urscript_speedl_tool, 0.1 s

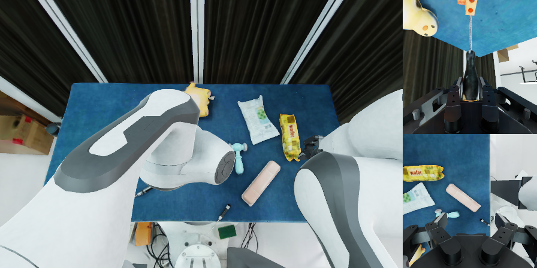R 266 532 112, 0 100 -2, -7 -2 -100, 85. L -151 562 296, -62 50 60, -70 0 -72, 28. Camera 833, 1 92 39, 100 -2 0

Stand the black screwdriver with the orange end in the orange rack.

speedl(in_tool([0.000, 0.000, 0.000, 0.00, 0.00, 0.00]), a=5) # right
rq_move(0) # right
speedl(in_tool([0.032, -0.004, 0.023, 0.00, 0.00, 0.00]), a=5) # left
rq_move(254) # left
